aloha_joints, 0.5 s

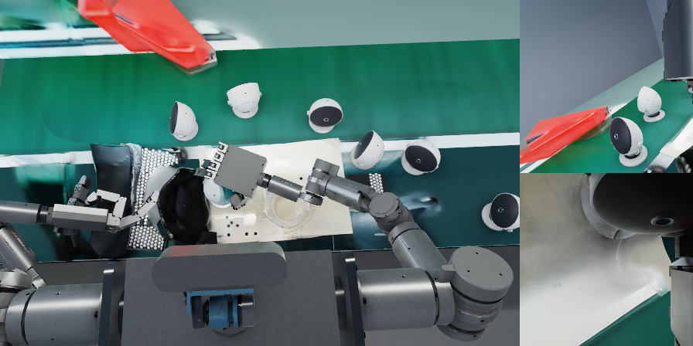R joints 144 -98 -34 29 -112 -43 8, 358 36 104, 6 1 -100, -93 -35 -6, 88, tips -103 -25 157, -168 -133 142, -129 -140 152, -51 -80 42, -35 -101 42. L joints -82 -65 -133 99 -99 -133 -6, 329 360 279, 98 -10 -18, -5 -96 27, 153, tips -105 10 160, -193 176 125, -171 200 125, -46 83 41, -29 104 40. Camera 16 -44 1296, 30 -2 -95, -5 -100 0
[-1.425, -1.143, -2.322, 1.729, -1.731, -2.318, -0.099, 0.91, -0.105, 0.010, 0.160, -0.193, 0.176, 0.125, -0.171, 0.200, 0.125, -0.046, 0.083, 0.041, -0.029, 0.104, 0.040, 2.516, -1.709, -0.602, 0.508, -1.946, -0.749, 0.138, 0.54, -0.103, -0.025, 0.157, -0.168, -0.133, 0.142, -0.129, -0.140, 0.152, -0.051, -0.080, 0.042, -0.035, -0.101, 0.042]

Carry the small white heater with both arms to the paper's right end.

[-1.287, -1.300, -2.104, 1.851, -1.527, -2.131, 0.213, 0.91, -0.105, 0.010, 0.160, -0.192, 0.176, 0.125, -0.171, 0.200, 0.125, -0.046, 0.083, 0.041, -0.029, 0.104, 0.040, 2.301, -1.498, -0.098, 1.156, -1.414, -0.545, -0.974, 0.51, -0.104, -0.028, 0.156, -0.160, -0.127, 0.147, -0.129, -0.140, 0.152, -0.051, -0.080, 0.042, -0.035, -0.101, 0.041]
